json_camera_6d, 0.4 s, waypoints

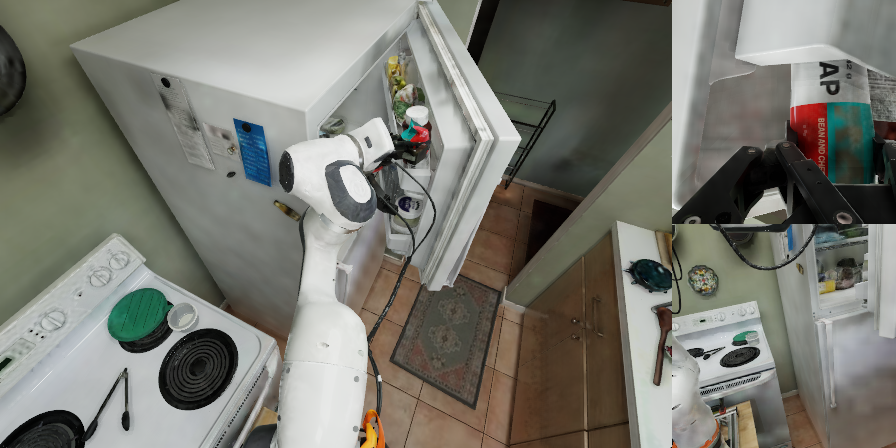R 184 -185 704, 79 -29 55, -61 -47 64, 47. Camera 1056, 1 -64 -77
{"arm": {"position": [0.184, -0.185, 0.704], "rotation": [-0.074, 0.835, 0.545, -0.612, -0.470, 0.636], "gripper": 0.047}}

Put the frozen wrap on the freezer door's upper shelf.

{"arm": {"position": [0.187, -0.182, 0.709], "rotation": [-0.105, 0.822, 0.559, -0.625, -0.492, 0.606], "gripper": 0.008}}
